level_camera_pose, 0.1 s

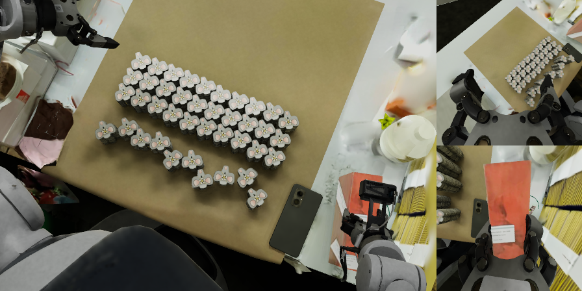R 322 1020 17, 9 87 49, 98 1 -19, 64. L -217 813 401, 75 59 29, 39 -3 -92, 121. Camera 1152, 0 99 17, 100 0 0
R581755254509587549598501481064 L446703350575559529539497408121

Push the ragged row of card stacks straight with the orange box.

R573754247498587549600500503024
